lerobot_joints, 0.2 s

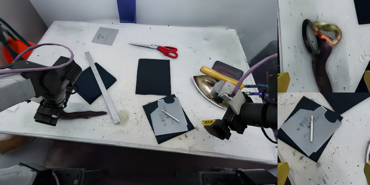R joints 4 53 45 -54 -25 -44, 212 -225 152, 40 46 -80, 80 -59 6, 94. L joints -17 84 56 -63 -31 -99, 245 323 96, 13 50 -86, 99 -16 5, 94. Camera 53 -2 555, 48 3 -88, 2 -100 -2
{"right_j1.pos": 4.1, "right_j2.pos": 52.8, "right_j3.pos": 44.6, "right_j4.pos": -53.5, "right_j5.pos": -25.2, "right_j6.pos": -44.1, "right_grip.pos": 100, "left_j1.pos": -17.4, "left_j2.pos": 84.0, "left_j3.pos": 55.6, "left_j4.pos": -63.2, "left_j5.pos": -30.8, "left_j6.pos": -99.4, "left_grip.pos": 99}

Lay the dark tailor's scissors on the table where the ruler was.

{"right_j1.pos": 4.1, "right_j2.pos": 52.8, "right_j3.pos": 44.6, "right_j4.pos": -53.5, "right_j5.pos": -25.2, "right_j6.pos": -44.1, "right_grip.pos": 100, "left_j1.pos": -13.8, "left_j2.pos": 78.7, "left_j3.pos": 61.2, "left_j4.pos": -75.6, "left_j5.pos": -31.3, "left_j6.pos": -94.2, "left_grip.pos": 100}
